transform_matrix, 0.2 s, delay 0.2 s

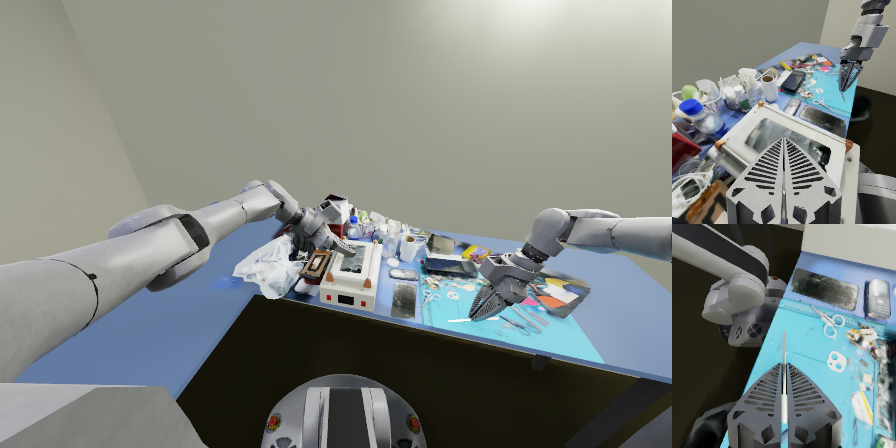R 264 -389 17, -2 35 -94, 100 8 0, 6. L 436 -24 121, 21 -68 -70, -96 -29 -1, 0. Base. Camera -238 25 630, 86 1 -51, 1 -100 0
right matrix: -0.073 0.997 -0.023 0.264 0.935 0.077 0.347 -0.389 0.347 0.004 -0.938 0.017; gripper: 0.006
left matrix: 0.196 -0.958 0.209 0.436 -0.674 -0.286 -0.681 -0.024 0.713 -0.007 -0.702 0.121; gripper: 0.000
base: 0.000 0.000 0.000

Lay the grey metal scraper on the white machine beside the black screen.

right matrix: -0.053 0.998 -0.038 0.258 0.937 0.062 0.343 -0.387 0.345 -0.017 -0.939 0.026; gripper: 0.000
left matrix: 0.202 -0.957 0.206 0.435 -0.677 -0.289 -0.677 -0.023 0.707 -0.003 -0.707 0.117
